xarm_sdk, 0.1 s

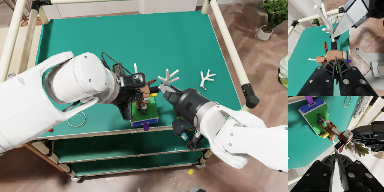R 524 -83 204, 80 46 -39, -8 72 69, 9. L 514 -11 189, 31 -49 -82, -95 -13 -28, 0. Camera 179 6 746, 51 -5 -86, -9 -100 1
right.set_servo_cartesian([524.5, -82.6, 203.5, 119.9, 37.8, 139.2])
right.set_gripper_position(87)
left.set_servo_cartesian([513.7, -10.9, 189.2, -161.1, -30.3, -91.7])
left.set_gripper_position(0)

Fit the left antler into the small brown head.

right.set_servo_cartesian([524.3, -77.6, 203.8, 119.9, 37.7, 139.2])
right.set_gripper_position(0)
